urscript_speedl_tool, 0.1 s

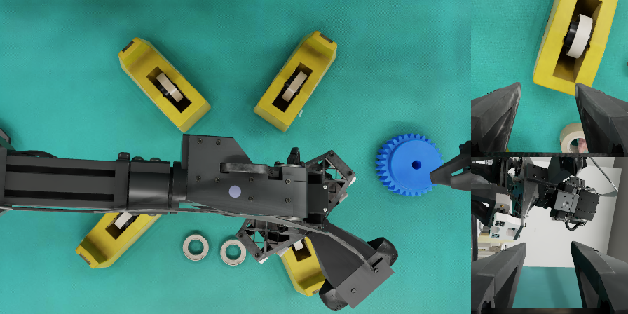R 239 487 -14, -96 -12 -24, 14 -99 -8, 36. L 84 603 -59, 17 97 -17, -75 1 -66, 42. Camera 722, 0 100 2, 100 0 0

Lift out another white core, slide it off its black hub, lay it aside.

speedl(in_tool([0.002, -0.003, -0.004, 0.00, 0.00, 0.00]), a=5) # right
rq_move(110) # right
speedl(in_tool([0.063, 0.052, 0.067, -0.24, 0.05, 0.86]), a=5) # left
rq_move(92) # left
